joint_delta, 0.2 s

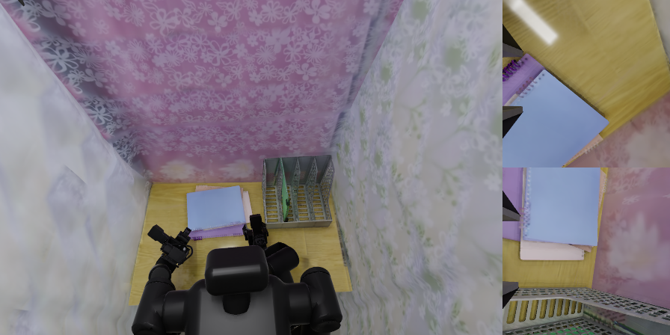R joints 18 0 24 -144 -11 72 -27, 361 -64 166, 76 11 -65, 14 -99 0, 61. L joints 23 1 16 -136 84 47 64, 346 253 134, 61 2 -79, 62 -64 46, 50. Camera -82 -35 1349, 54 -3 -84, -5 -100 0

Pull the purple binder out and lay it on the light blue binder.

R481505526542471478451493 L500495469513507440532492
